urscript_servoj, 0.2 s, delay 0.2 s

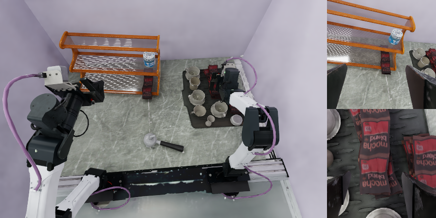R joints -3 101 60 6 4 2, 471 -337 103, 81 -12 -57, -14 -99 0, 78. L joints -14 51 79 -33 -5 -13, 276 245 442, 99 -15 -8, -13 -96 24, 88. Camera -100 17 957, 45 -3 -89, -7 -100 0
servoj([-0.0479, 1.7643, 1.0403, 0.1096, 0.0758, 0.0397]) # right
rq_move(29) # right
servoj([-0.2474, 0.8918, 1.3753, -0.5716, -0.0894, -0.2350]) # left
rq_move(0) # left

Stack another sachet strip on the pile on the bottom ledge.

servoj([-0.0542, 1.7858, 1.0413, 0.1665, 0.0340, 0.0170]) # right
